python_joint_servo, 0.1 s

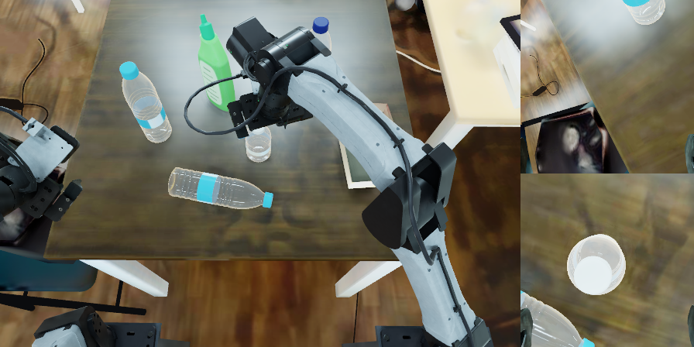R joints 39 137 141 -80 4 19, 403 4 136, 22 10 -97, 34 -94 -2, 98. L joints 18 54 53 -47 9 53, 268 368 207, 68 6 -73, -44 -77 -47, 98. Camera -3 7 749, 43 1 -90, 1 -100 -1
right.servo_j([0.683, 2.390, 2.459, -1.398, 0.064, 0.329])
right.gripper.move(0.098)
left.servo_j([0.310, 0.943, 0.932, -0.820, 0.158, 0.925])
left.gripper.move(0.098)

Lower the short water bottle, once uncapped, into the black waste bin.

right.servo_j([0.701, 2.428, 2.461, -1.381, 0.083, 0.346])
left.servo_j([0.310, 0.943, 0.932, -0.820, 0.161, 0.926])
